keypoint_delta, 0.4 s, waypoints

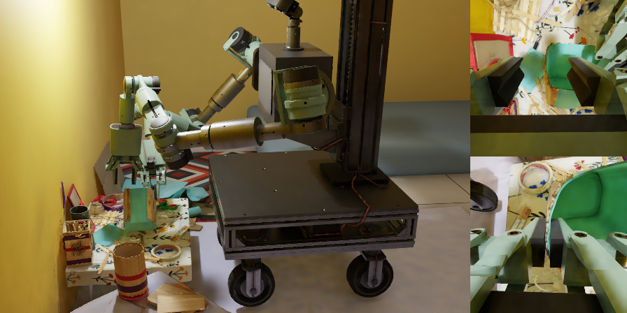R -272 755 1686, 9 79 -61, -100 9 -4, 4. L -365 695 1674, -12 99 10, 97 9 21, 47. Base. Head 0 58. Camera 876, 0 34 94, 100 0 0

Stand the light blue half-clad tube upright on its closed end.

R500500500495500500504499500 L493557501491498497514502502 B500500500 E500499
